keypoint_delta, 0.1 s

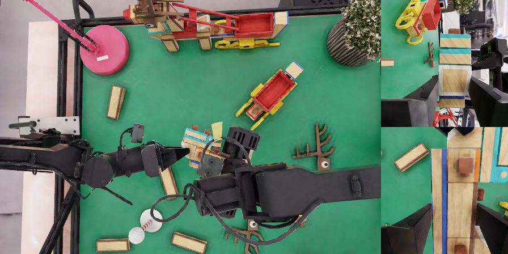R -20 652 -54, -38 92 12, 31 1 95, 47. L -102 647 -23, 95 23 20, 25 -97 -6, 31. Camera 822, -13 99 5, 99 13 0

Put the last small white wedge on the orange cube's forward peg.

R501499500501499516493499488 L498495503495516500501488499
